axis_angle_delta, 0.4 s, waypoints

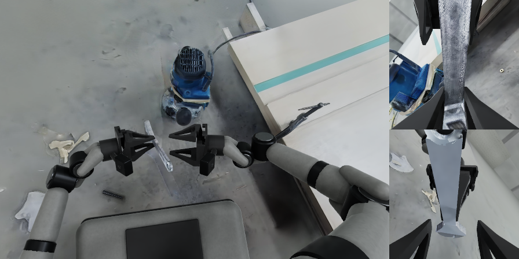R 355 -47 284, 15 98 -15, 71 0 71, 50. L 378 13 250, 15 -97 -17, -72 1 -70, 20. Camera 182 8 978, 29 -16 -94, -13 -98 13

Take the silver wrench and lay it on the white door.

right position: 0.0 0.0 0.0; rotation: -0.17 0.39 -0.90 0.1; gripper: 5.0
left position: 0.1 0.0 0.4; rotation: -0.50 -0.87 -0.02 0.8; gripper: 0.0
